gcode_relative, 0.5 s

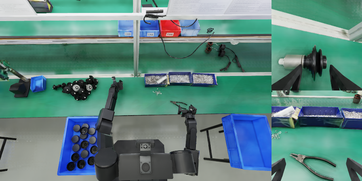R 418 -391 125, 94 0 -35, 1 -100 2, 99. L 671 187 53, 71 -24 -66, 1 -94 35, 45. Camera 65 58 1302, 39 -2 -92, -2 -100 1

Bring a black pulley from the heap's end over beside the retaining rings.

T2 G91 G1 X-23.9 Y26.4 Z41.8 A10.0 B-0.6 C-3.9 S46.1
